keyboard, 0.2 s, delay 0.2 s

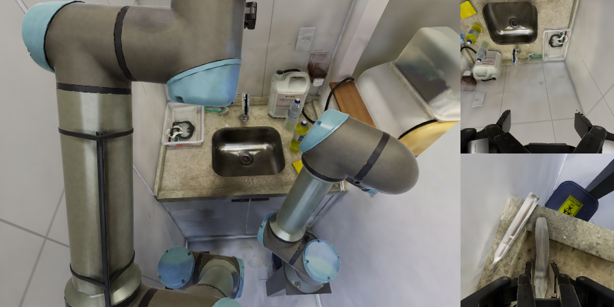R 452 1036 555, 12 99 0, -92 11 -37, 28. L -37 273 489, -8 71 70, -100 -10 -2, 88. Camera 1062, -1 84 55, 100 2 0

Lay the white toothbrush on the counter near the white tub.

R> x28
